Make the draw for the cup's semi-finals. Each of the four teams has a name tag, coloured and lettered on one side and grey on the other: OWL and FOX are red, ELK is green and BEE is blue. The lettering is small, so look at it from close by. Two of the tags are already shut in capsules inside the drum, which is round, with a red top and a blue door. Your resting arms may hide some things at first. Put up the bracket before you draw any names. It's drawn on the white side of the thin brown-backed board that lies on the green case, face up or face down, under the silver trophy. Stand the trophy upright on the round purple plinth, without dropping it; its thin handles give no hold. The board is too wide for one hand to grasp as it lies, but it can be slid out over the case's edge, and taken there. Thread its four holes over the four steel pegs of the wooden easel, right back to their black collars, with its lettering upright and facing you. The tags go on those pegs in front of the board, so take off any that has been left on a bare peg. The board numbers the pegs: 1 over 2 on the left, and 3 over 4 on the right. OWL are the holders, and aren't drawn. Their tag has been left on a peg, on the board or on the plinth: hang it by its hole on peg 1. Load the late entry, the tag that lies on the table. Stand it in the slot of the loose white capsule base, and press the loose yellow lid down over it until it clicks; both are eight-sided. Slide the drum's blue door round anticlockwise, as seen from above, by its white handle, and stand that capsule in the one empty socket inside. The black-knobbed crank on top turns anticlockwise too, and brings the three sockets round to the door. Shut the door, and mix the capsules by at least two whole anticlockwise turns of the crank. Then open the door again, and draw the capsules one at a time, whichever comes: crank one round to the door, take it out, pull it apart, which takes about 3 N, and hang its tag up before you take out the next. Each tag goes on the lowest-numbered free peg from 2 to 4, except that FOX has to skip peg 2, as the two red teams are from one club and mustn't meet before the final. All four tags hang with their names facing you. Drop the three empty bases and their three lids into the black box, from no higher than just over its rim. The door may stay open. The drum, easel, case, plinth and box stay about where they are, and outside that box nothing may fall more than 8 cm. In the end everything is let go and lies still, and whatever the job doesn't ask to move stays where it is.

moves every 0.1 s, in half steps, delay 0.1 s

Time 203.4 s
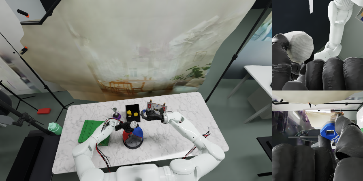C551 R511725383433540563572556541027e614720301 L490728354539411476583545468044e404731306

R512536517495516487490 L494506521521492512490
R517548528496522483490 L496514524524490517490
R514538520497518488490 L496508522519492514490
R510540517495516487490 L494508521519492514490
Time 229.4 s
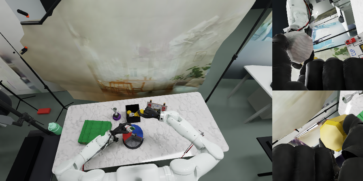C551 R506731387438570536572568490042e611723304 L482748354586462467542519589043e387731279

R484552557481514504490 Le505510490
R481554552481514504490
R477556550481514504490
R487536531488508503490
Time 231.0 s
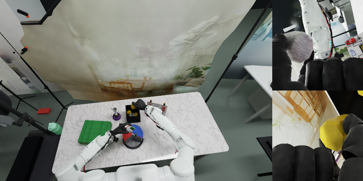C551 R493764423450582527550553432042e580739321 L482748354586462467542519589043e388733277

R491530525490512499490
R497518514494506497490
R500518504496502498490
R500522502
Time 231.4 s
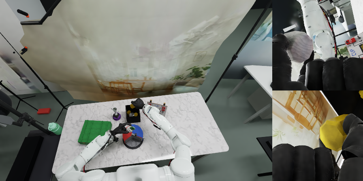C551 R492768427452584526547549427042e575739323 L482748354586462467542518589043e388733277

R498526502496502498490
R500524502
R500522502
R500520502498502500490 Le505508492
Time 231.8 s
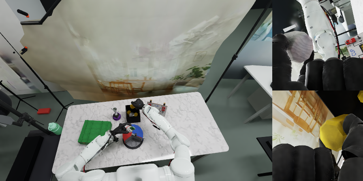C551 R491771427452584525546548425042e573739323 L482748354586462467542518589043e388733277

R498520502 Le505510492
R498516500
R502512498
R502508498
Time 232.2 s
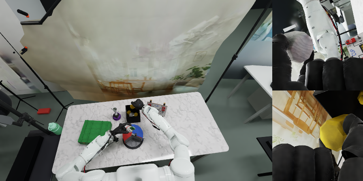C551 R491773428452584525545548425042e572740323 L482748354586462467542519589043e388734276

R500508498
R502508498
R500506498
R500504498
R500504498
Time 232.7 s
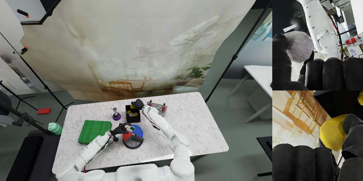C551 R491774428452584525545548425042e572740323 L482748354586462467542518589043e388734276

R500504498
hold
hold
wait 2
R500500500500500498527
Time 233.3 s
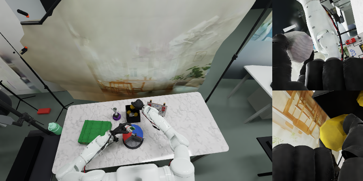C551 R491774428452584525545548425042e572740323 L482748354586462467542518589043e388734276

R500500500500500498527
R500498500500500500516
hold
hold
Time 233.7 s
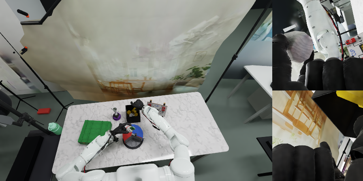C551 R491775427453585524546547425061e572740323 L482748354586462467542518589043e388734276

hold
hold
hold
hold
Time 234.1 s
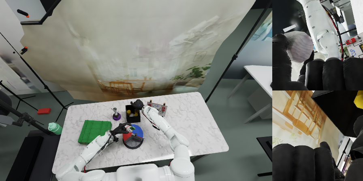C551 R491774427453585524546547425061e572740323 L482748354586462467542518589043e388734276

hold
hold
R500482500 L505508529488492501490
R500466500 L510516557478486502490
R500468502 L507510545484490500490
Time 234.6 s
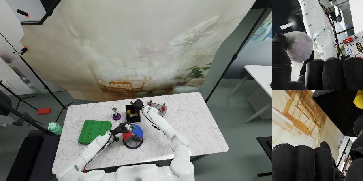C551 R491773427453585524546547424061e572740323 L483750358588461472539524589043e389735276

R500470502 L505510545484490500490
R500466500 L508516561478484502490
R500470502 L507510545484488500490
R511460489507492495490 L508508539486490499490
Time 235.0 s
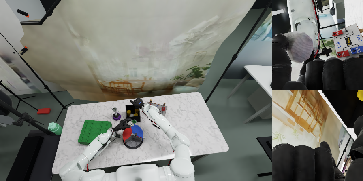C551 R491767427453585524546547424061e574738323 L485752368590459485531536588043e391737279

R523452472509484487490 L507514549482488500490
R525446474510484485495 L507512547484490500490
R521444472512488483493 L507510551482488502490
R522440466514490481493 L508514559478484502490
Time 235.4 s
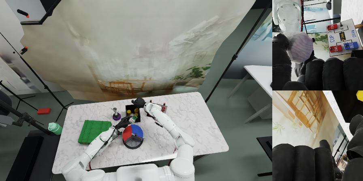C551 R495758423458588525556546431052e581735323 L486755377591458497524547585043e394739282

R515452471512492485500 L509508547484488500490
R513454469512496481500 L509510551482488500490
R516450461515500475500 L507514565478484502490
R507460471512500483500 L507506547486490501490e524514517
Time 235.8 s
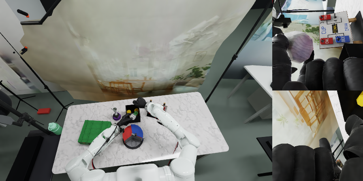C551 R500747416472591532566542438047e588732321 L488759389591460515515562577043e398740286

R500468460511494487500 L502496520e514510505
R500472446514490485500 L497498506
R497474449511490487500 L498502502
R495484453507490491500
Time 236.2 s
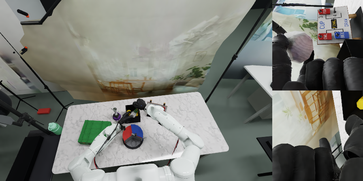C551 R500740407479590538572541444047e593729320 L489758391590460516514563576043e400742288

R494488457507488493500
R494490459507488495500
R495494467505492494500
R497496474503494494500
